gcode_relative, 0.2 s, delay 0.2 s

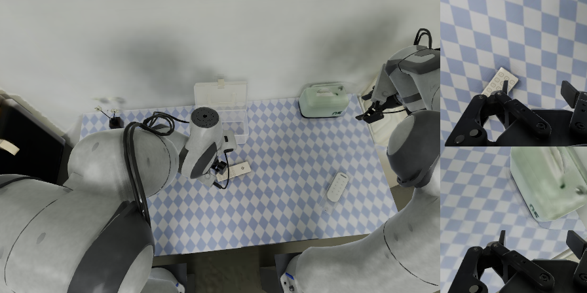R 551 -538 143, 27 29 -92, 87 -49 10, 88. L 395 52 76, -1 3 -100, 64 77 2, 78. Camera 74 35 950, 41 -4 -91, -9 -100 0

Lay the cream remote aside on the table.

T1 G91 G1 X2.1 Y0.4 Z-1.1 A0.1 B-0.3 C-0.3 S87.6
T2 G91 G1 X-1.9 Y-18.2 Z-2.3 A0.0 B0.0 C-7.1 S77.8
